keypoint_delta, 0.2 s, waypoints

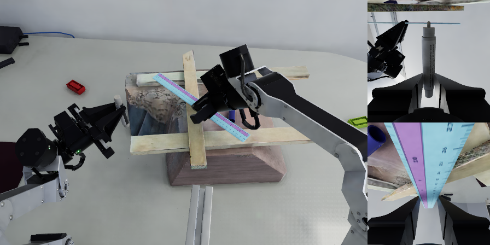R 37 549 492, -51 71 49, -69 0 -73, 29. L -148 496 432, 75 -19 63, -64 -1 77, 16. Camera 777, 0 79 62, 100 0 0

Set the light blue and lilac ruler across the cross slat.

R495504499493500494503500502 L500500499509500489489500513
